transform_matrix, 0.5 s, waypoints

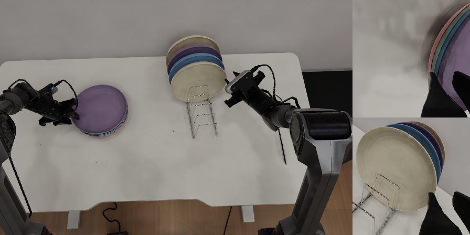R 489 -226 167, 81 38 -44, 54 -77 33, 29. L 417 320 59, 8 -34 -94, 35 -87 35, 27. Camera -9 -33 994, 41 -1 -91, -4 -100 -1
right matrix: 0.211 0.542 0.813 0.489 0.507 -0.772 0.383 -0.226 0.836 0.331 -0.438 0.167; gripper: 0.029
left matrix: 0.932 0.352 0.083 0.417 0.358 -0.868 -0.344 0.320 -0.049 0.351 -0.935 0.059; gripper: 0.027

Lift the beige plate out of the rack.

right matrix: 0.237 0.552 0.800 0.505 0.511 -0.771 0.380 -0.221 0.826 0.318 -0.465 0.159; gripper: 0.030
left matrix: 0.924 -0.005 0.383 0.335 0.147 -0.918 -0.368 0.285 0.354 0.396 -0.847 0.214; gripper: 0.030
